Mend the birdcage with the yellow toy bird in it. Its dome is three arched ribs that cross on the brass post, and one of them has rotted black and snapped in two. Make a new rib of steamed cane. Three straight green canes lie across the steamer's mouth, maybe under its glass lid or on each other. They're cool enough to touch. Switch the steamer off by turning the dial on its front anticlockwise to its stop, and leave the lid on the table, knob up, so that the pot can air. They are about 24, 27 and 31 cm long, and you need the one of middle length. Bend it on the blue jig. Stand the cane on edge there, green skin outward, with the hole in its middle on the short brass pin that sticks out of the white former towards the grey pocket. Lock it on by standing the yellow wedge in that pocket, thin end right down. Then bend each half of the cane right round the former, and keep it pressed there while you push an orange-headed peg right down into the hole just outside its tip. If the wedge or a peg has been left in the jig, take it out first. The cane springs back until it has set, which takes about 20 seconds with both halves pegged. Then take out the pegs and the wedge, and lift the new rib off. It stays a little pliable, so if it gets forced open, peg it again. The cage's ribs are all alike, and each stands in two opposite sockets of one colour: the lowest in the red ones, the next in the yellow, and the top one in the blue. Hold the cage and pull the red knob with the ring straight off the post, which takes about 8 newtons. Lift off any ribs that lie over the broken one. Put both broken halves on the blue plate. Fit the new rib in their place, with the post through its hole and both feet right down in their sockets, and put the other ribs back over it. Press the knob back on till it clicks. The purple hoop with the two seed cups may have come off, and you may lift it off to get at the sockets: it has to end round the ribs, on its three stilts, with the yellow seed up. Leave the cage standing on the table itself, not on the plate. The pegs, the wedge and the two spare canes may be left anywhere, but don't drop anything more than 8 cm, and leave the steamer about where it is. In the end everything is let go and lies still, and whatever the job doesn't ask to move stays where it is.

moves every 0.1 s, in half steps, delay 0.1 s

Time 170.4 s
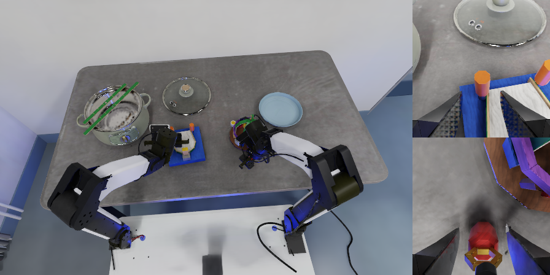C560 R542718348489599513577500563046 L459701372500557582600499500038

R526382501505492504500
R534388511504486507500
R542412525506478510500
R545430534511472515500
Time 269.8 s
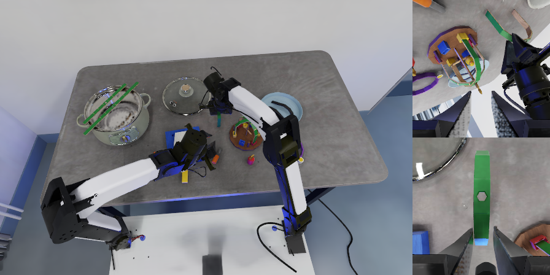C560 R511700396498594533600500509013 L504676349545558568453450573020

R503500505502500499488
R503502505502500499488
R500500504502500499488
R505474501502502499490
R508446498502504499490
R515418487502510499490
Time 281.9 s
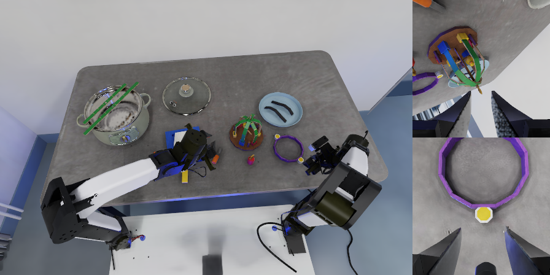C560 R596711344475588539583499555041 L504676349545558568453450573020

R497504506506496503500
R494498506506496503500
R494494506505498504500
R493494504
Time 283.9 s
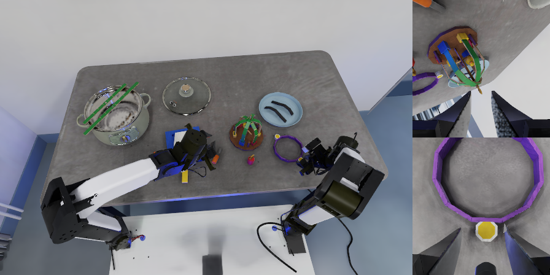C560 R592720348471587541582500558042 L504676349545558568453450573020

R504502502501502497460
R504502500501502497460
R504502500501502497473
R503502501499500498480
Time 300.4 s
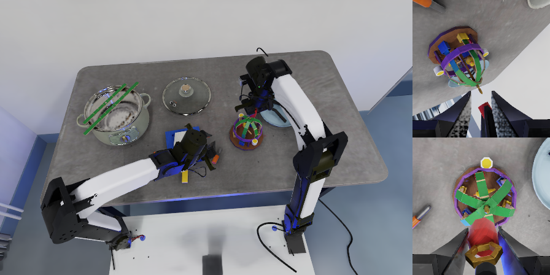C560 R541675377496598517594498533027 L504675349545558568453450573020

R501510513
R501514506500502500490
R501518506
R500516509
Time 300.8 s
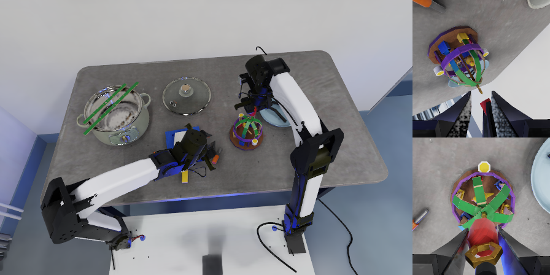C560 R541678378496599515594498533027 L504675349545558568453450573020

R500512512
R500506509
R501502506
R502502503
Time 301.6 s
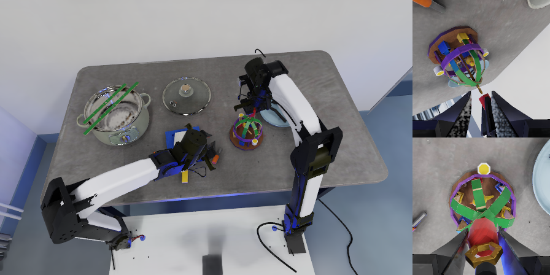C560 R541679380496599516595498533027 L504675349545558568453450573020

hold
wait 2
R502504503
R502508503
R502508503
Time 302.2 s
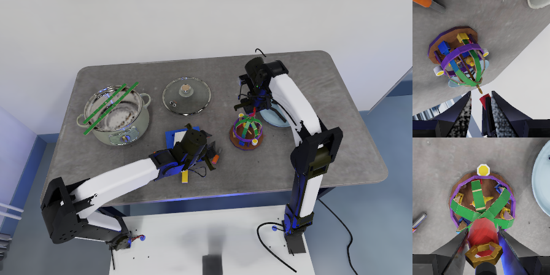C560 R541680380496599517595498532027 L504675349545558568453450573020

R501506502
R501512502
R500518500
R501518502500500500490
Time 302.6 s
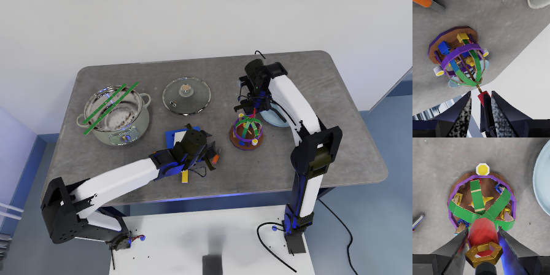C560 R541683380496599516595498532027 L504675349545558568453450573020

R500518500500500500490
R502520499497500499490
R502522496
R503528494495500499490
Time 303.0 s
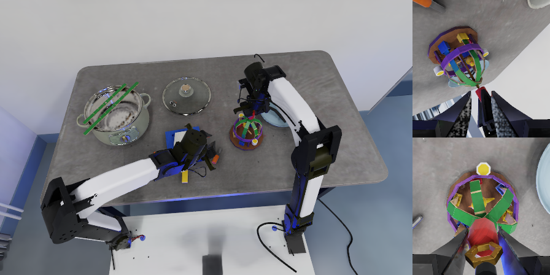C560 R541685380496599516595499532027 L504675349545558568453450573020

R505530493494502497490
R505528493494502497490
R504530491492500498490
R504528491492500498490
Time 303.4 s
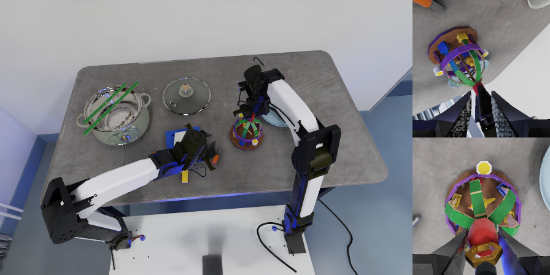C560 R541688380496599515595499532027 L504675349545558568453450573020

R505524493494500497490
R505524493494500497490
R504516495495500499490
R502510499497500499490
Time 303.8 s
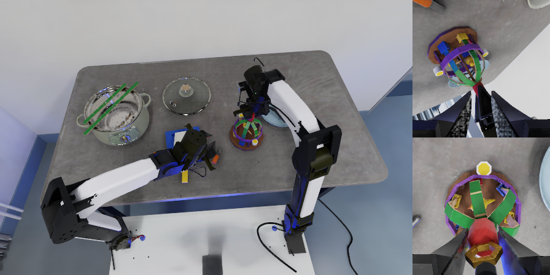C560 R541688380496599516595499532027 L504675349545558568453450573020

R503504501499500498490
R502498503502502499490
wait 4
R501500502500500500520
R501500502500500500520
R501500502500500500517
hold
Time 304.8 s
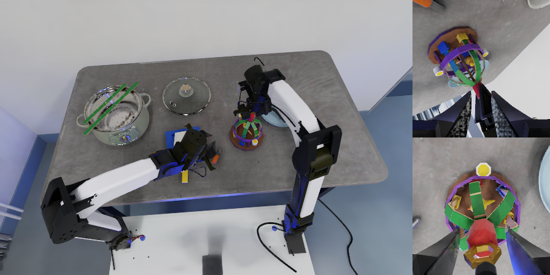C560 R541687380495599517595499532046 L504675349545558568453450573020

hold
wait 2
R503460489
R506416478
R519410445
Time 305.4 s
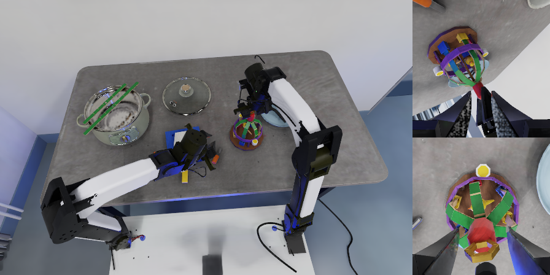C560 R541680380495598518595499532046 L504675349545558568453450573020

R529428414
R522462437
R509488472
R502504492
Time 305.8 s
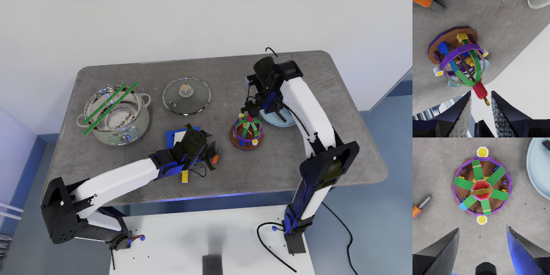C560 R545671370495598517595499532046 L504675349545558568453450573020

R501500497
R501498497
hold
R501502495
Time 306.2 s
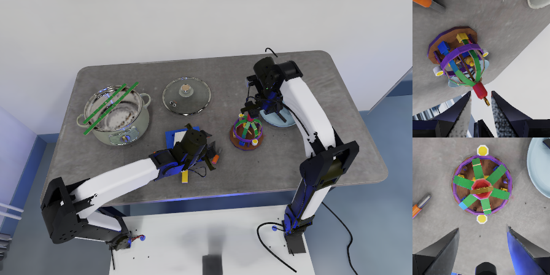C560 R545671370495598517595499532046 L504675349545558568453450573020

R501502495
hold
hold
hold
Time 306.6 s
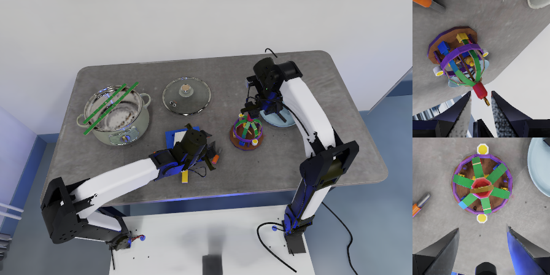C560 R545671370495599516595499532046 L504675349545558568453450573020

hold
hold
hold
hold
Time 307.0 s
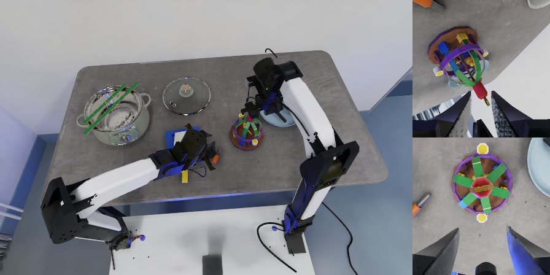C560 R545671369496599516595499532046 L504675349545558568453450573020

hold
hold
hold
hold
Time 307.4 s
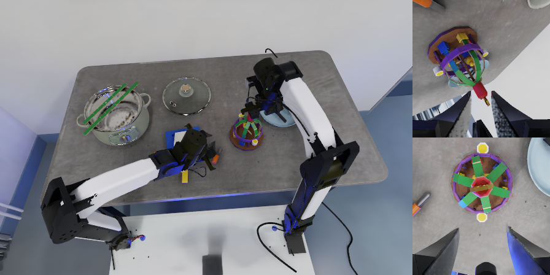C560 R545671369496599516595499532046 L504675349545558568453450573020

hold
hold
hold
hold
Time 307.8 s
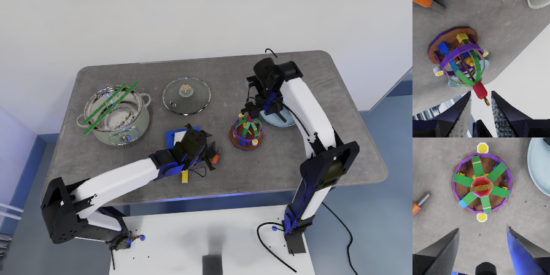C560 R545671369496599516595499532046 L504675349545558568453450573020

done
